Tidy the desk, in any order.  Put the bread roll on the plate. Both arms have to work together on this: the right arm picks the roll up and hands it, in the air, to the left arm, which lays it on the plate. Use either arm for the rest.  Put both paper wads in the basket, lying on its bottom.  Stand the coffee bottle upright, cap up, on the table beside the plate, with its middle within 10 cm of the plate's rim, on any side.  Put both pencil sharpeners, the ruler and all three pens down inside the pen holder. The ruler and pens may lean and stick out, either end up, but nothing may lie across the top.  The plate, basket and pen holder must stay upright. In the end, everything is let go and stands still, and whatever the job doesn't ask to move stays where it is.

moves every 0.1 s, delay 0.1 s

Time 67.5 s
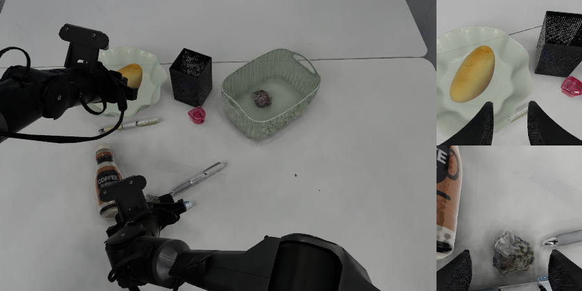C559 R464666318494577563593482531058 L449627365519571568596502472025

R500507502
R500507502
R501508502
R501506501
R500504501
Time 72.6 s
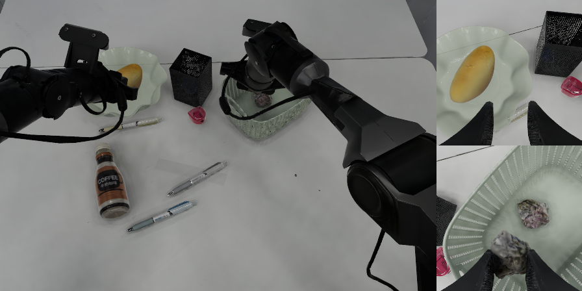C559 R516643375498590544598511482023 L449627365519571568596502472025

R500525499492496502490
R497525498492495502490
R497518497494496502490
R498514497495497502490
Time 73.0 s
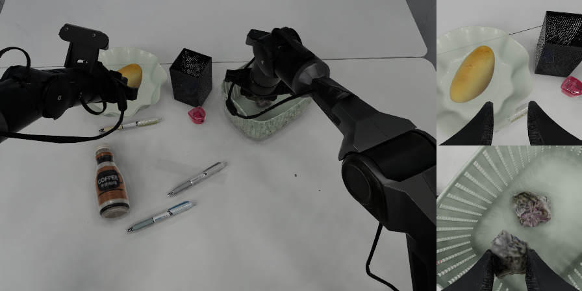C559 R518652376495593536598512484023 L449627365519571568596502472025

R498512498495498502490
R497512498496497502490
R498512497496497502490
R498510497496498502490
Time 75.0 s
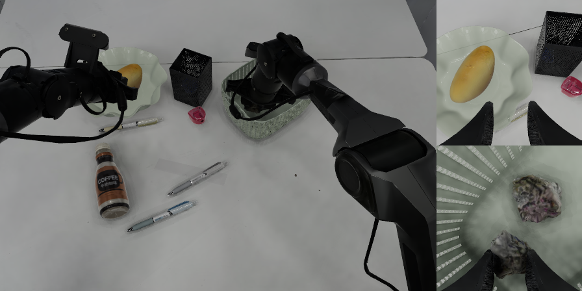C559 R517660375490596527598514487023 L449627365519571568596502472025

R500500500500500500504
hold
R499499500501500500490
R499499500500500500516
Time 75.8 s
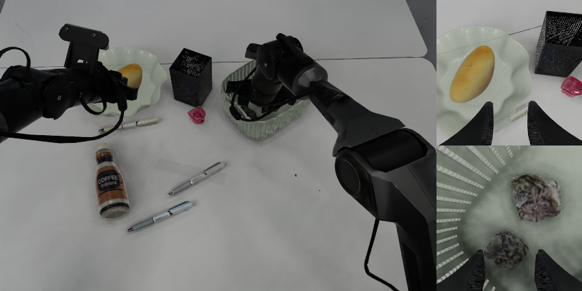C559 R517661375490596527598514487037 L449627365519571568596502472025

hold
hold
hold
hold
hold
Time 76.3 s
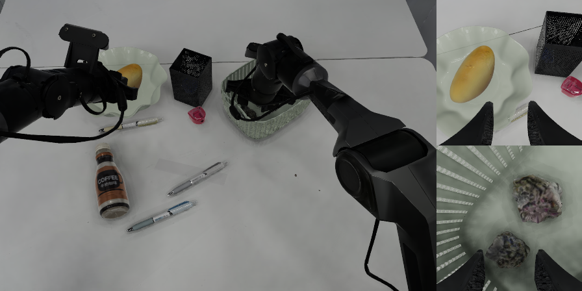C559 R517660375489596527598515487037 L449627365519571568596502472025

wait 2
R501489500504501496500
R501477500508502493500
R502468501511504492500
R500464502513504491500
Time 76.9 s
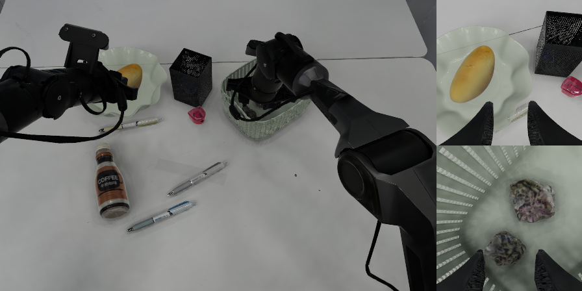C559 R518656375493595531598511487037 L449627365519571568596502472025

R499465502514504492500
R499466501514504492500
R487464498516502494500
R474460496518499494500
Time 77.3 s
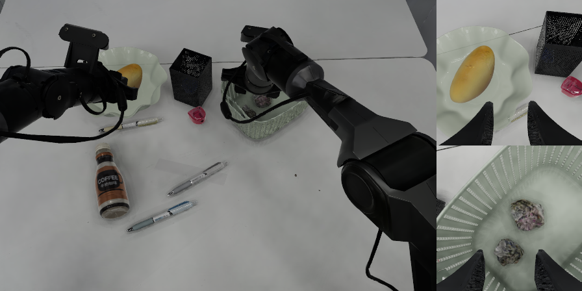C559 R517644376503589545599505485037 L449627365519571568596502472025

R463470494516497495500
R459481493514495496500
R460490493512495497500
R461498494511495497500
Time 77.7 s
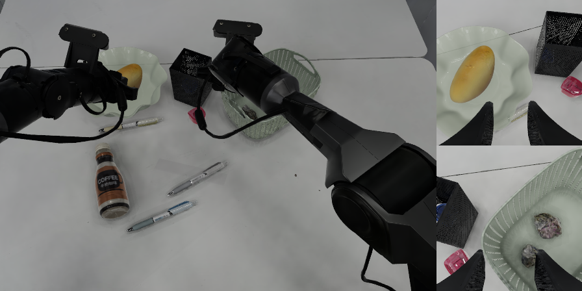C559 R505635373505580560600502490037 L449627365519571568596502472025

R461506494510495496500
R462512494509495495500
R470524496507496494500
R477531499506497493500
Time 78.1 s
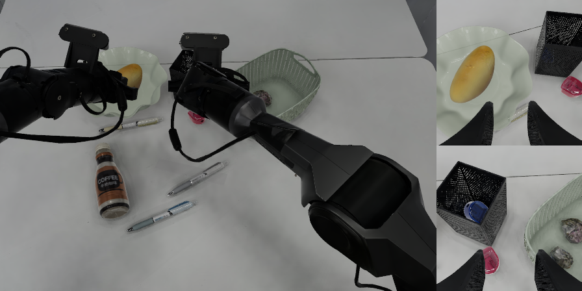C559 R492637370504573568600498497037 L449627365519571568596502472025

R483534501505498493500
R490526502504499494500
R492522501503500496500
R493518502503500497500
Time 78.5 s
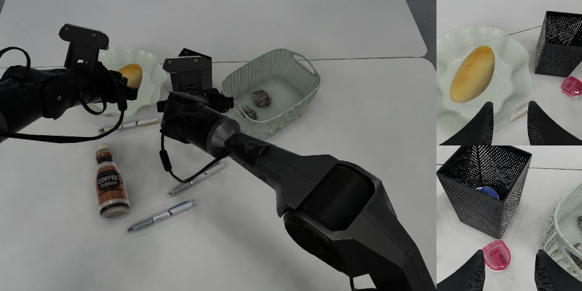C559 R488647369507570571600491500037 L449627365519571568596502472025

R494518502503499497500
R494517502503499497500
R495514501503499497500
R496513501502500497500
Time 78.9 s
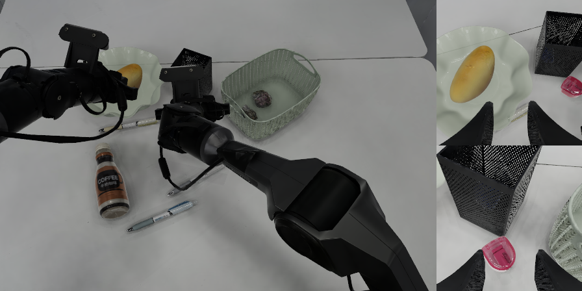C559 R486651370508569572599488501037 L449627365519571568596502472025

R496513500501500497500
R497512501
R497510501502500498500
R497508502502500498500
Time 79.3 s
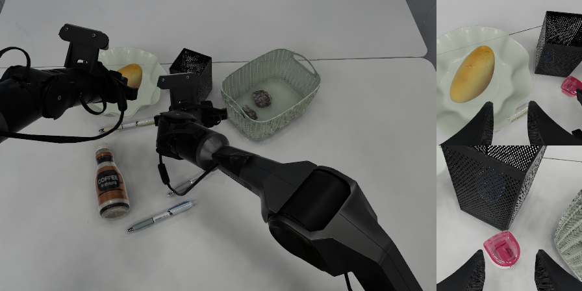C559 R485655369509568572599486501037 L449627365519571568596502472025

R498506502
R498504501
R498502501
R498501501
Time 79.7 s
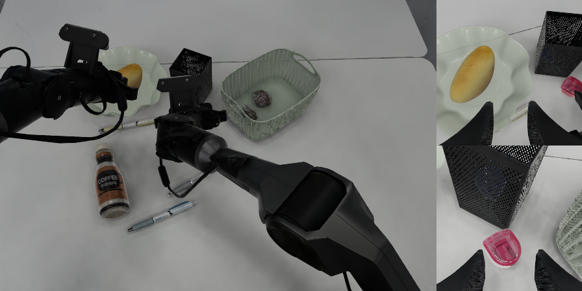C559 R485657369509568573599485502037 L449627365519571568596502472025

R498501501
R499501502
R499501501
hold
hold
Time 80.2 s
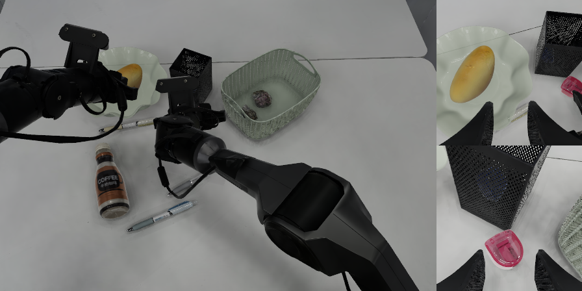C559 R485657370509567573599484502037 L449627365519571568596502472025

hold
hold
hold
R501505503501499500520
R501509505501498500520
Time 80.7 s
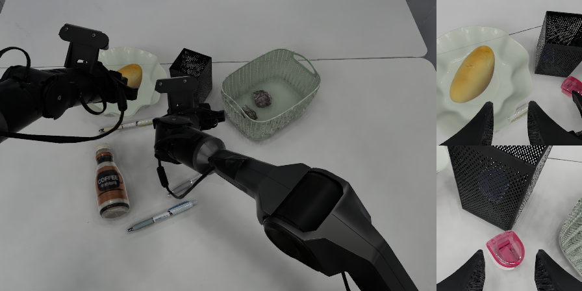C559 R484657370509567574599485502042 L449627365519571568596502472025

R501512506500497500509
R502515506500497499500
R504518507
R505518508
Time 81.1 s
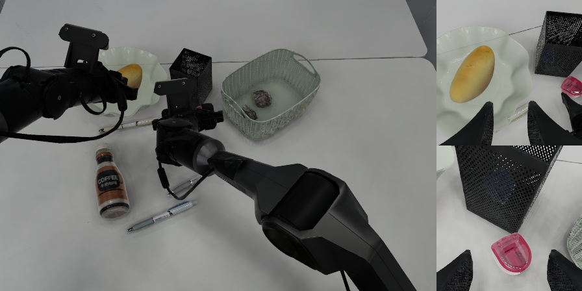C559 R483660371507566575599485505057 L449627365519571568596502472025

R505517507
R503512507
R502508507
R502506507
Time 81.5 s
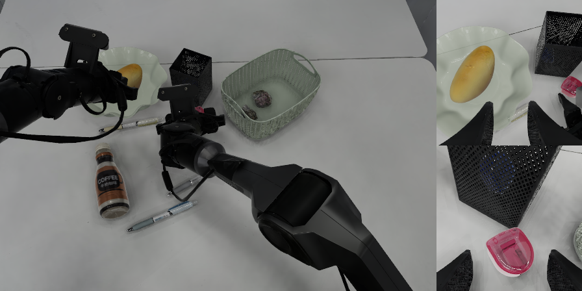C559 R484665372508566575598483505057 L449627365519571568596502472025

R502507507
R502507506
R502505505
R503502504
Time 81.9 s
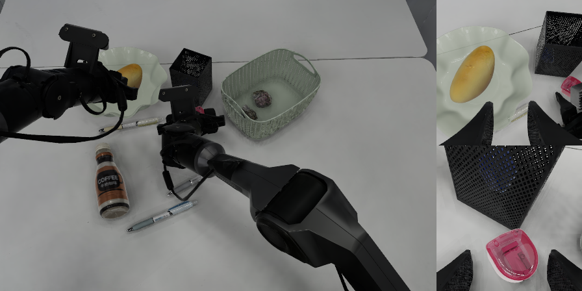C559 R484668374507566575598483505057 L449627365519571568596502472025

R503500503
R502499503
R502499502
R502499502
R502500502
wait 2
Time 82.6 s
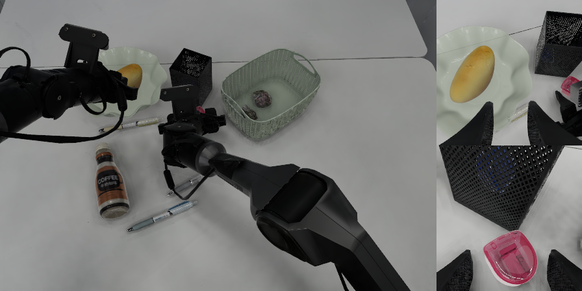C559 R485668375507566575599484505057 L449627365519571568596502472025

hold
hold
R500500499500500500472
R500500499500500500472
R500500500500500500486
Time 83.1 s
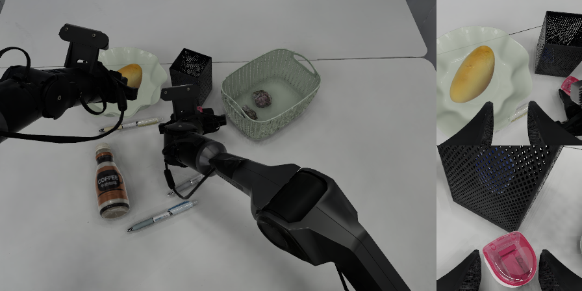C559 R485668375507566575599484505042 L449627365519571568596502472025

R500500500500500500488
R500500499500500500488
R500500499500500500488
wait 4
R500489494499499500490 L505503496494501495520
R500478488498498501490 L511506493487502491520
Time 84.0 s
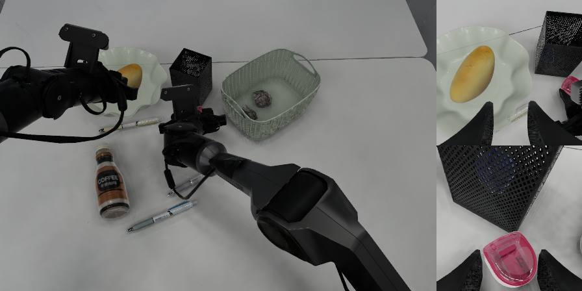C559 R485668375507566575599484505041 L449627365519571568596501472030

R500472484496492503490 L515509490484504487510
R499470482494485506490 L517513488482506485500
R498475482493480509490 L516514488483507484500
R499480484493479511490 L516513489485508482500
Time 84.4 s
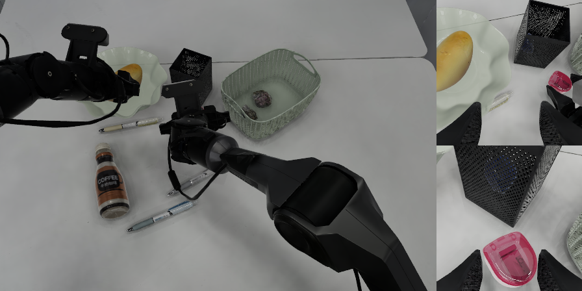C559 R485660369497570571598488516041 L453629363531577556594483470044

R501482485496480512490 L516511490487508481500
R500482484498480514490 L516509490489508480500
R499481483502480515490 L517508490490508479500
R498478483505480516490 L516507490491507478500
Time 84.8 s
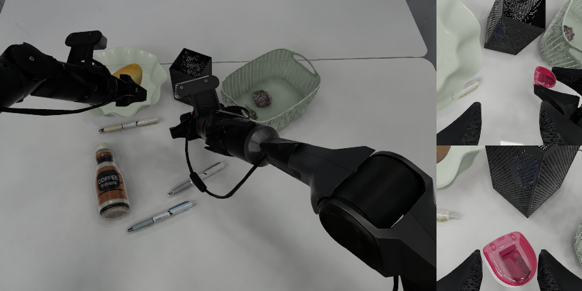C559 R486655363472572564593502538041 L457632360551575542586460468044

R498477482508482517490 L516507491493506477500
R498475482511483518490 L516507490494506477500
R497475485515486517490 L516508489495505476500
R496474487517489518490 L515508488495504476500
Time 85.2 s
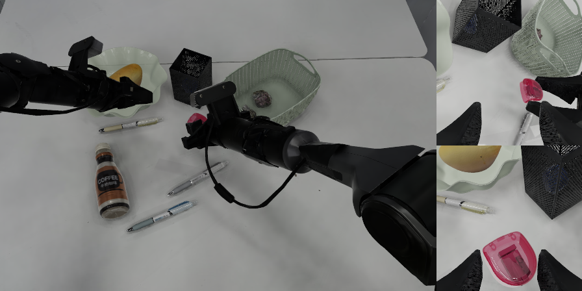C559 R487649356447561559581516556041 L461633359569563535572439468044

R490477493520491516490 L511505491496503483500
R485480498522493516490 L507502493498502490500
R482485503522495514490 L504501495499502495500
R482492505519497511490 L503502495499502497500
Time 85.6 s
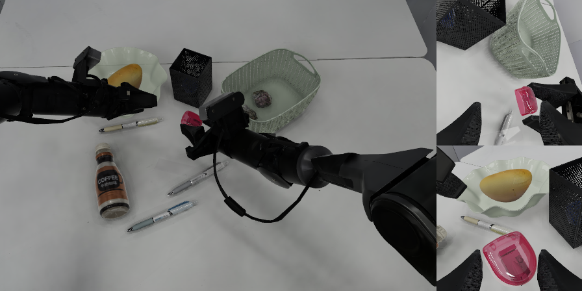C559 R483643353431537563571517568041 L463634357579552533561428469044

R485497504515499508490 L503503495498502497500
R489498503511500505490 L503503495498502498500
R490496503510500504490 L503503495
R490495504510500505490 L502502497
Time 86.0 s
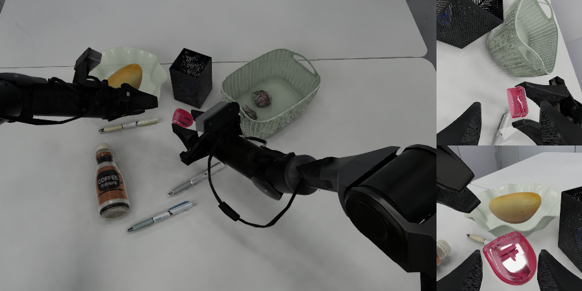C559 R479643354428523565568512572041 L464635356580551531560426468044

R489495505511501505490 L501501498
R489494506512501505490
R489494506512501505490
R492494505508501504490
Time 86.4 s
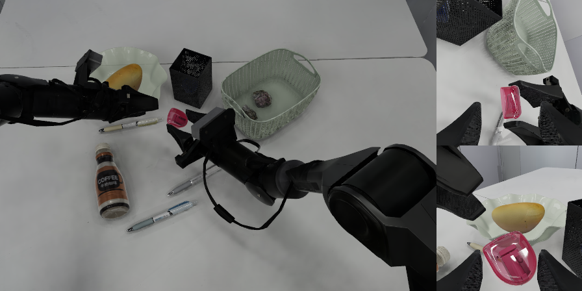C559 R476643354426514566568507573041 L464635356580551531559426468044

R495494504505501503490
R497495504503501502490
R498496504503501502490
R498496504503501502490
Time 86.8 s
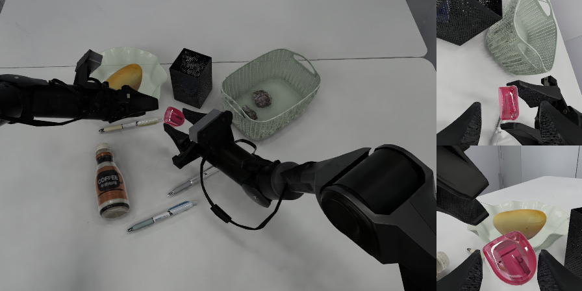C559 R475643354426510567567506574041 L464635356580551531559426468044

R498496504503501501490
R499496503
R499498501
hold
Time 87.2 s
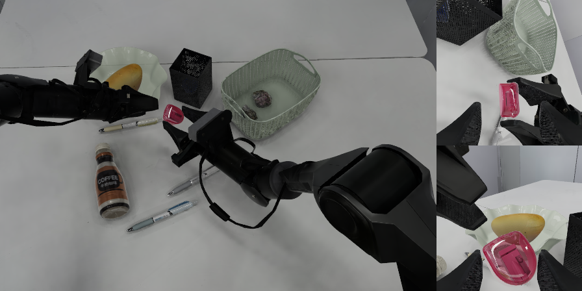C559 R475642355427508567568504573041 L464635356580551531559426468044

hold
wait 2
L507504503
L512507504
L514509506
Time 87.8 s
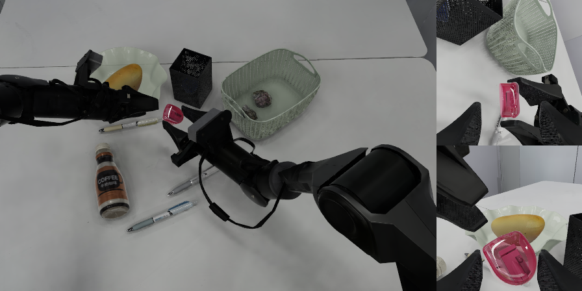C559 R475642355427508567568504573041 L465636356581551530559425469044

L511506506
L509504507
L508503508
L508503508
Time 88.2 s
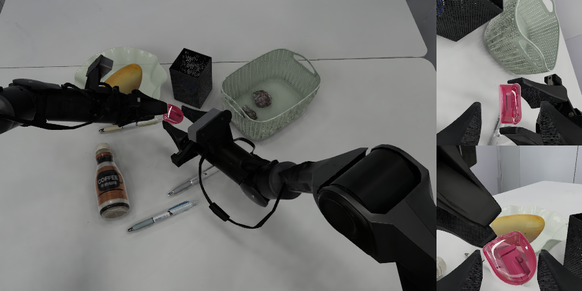C559 R475642355427508567568504573041 L468639356581551529559425470044

L508503508
L508502508
L508502508
L507501507
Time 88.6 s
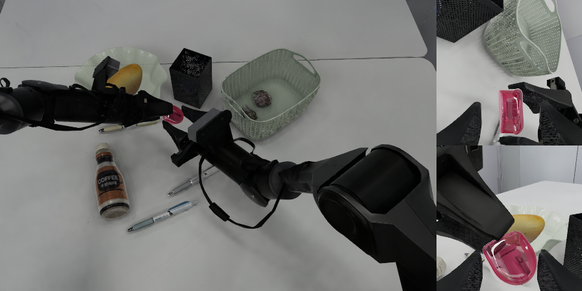C559 R475642355427508567568504573041 L471640357581551529559425470044

L504500506
L502499506
L501498506
L501498505
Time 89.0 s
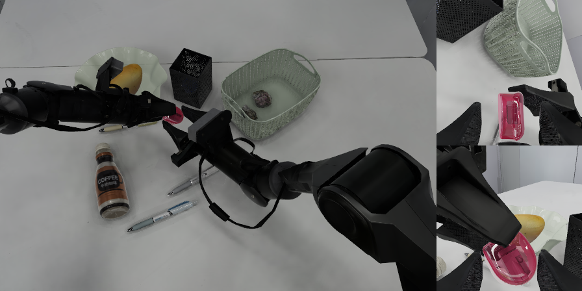C559 R475642355427508567568504573041 L472641357581551529559425470044

L501498505
L501498504
L501499502
hold
